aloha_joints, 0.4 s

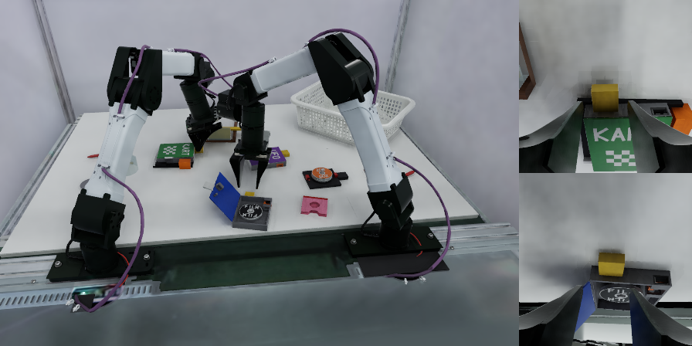R joints 46 120 91 -65 -9 60, 213 -11 42, -17 5 -98, -25 -97 -1, 45. L joints -23 136 120 -66 13 68, 438 115 35, 0 -26 -97, -100 2 -1, 45. Camera -575 52 607, 82 -9 -56, -11 -99 0
[-0.401, 2.377, 2.092, -1.159, 0.232, 1.184, 0.49, 0.801, 2.100, 1.596, -1.137, -0.149, 1.045, 0.49]

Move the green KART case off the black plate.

[-0.399, 2.390, 2.071, -1.130, 0.252, 1.184, 0.50, 0.801, 2.100, 1.596, -1.137, -0.149, 1.045, 0.51]
